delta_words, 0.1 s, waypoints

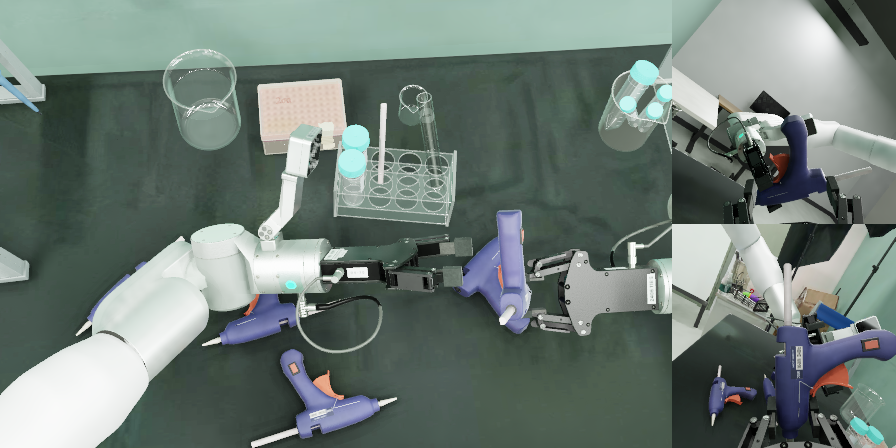R 195 871 343, -100 0 -7, -6 -50 86, 30. L 119 833 365, 96 -27 -9, -26 -69 -68, 69. Camera 1071, 0 90 44, 100 0 0

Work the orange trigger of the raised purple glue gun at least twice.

R right 1 down 3 tipaway 0 close 30 L right 21 up 10 near 2 tipaway 1 open 1
